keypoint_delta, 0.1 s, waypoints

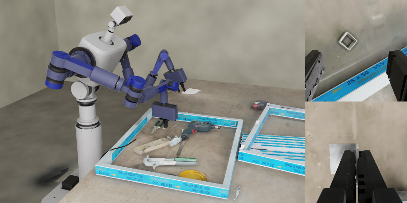R 79 811 1792, 8 98 16, 88 1 -48, 1. L 198 693 2125, 43 90 -1, 70 -34 -63, 40. Base. Camera 871, 0 34 94, 100 0 0

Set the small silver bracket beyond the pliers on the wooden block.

R494472481509500497499500499 L501501499503498497497501503 B500500500
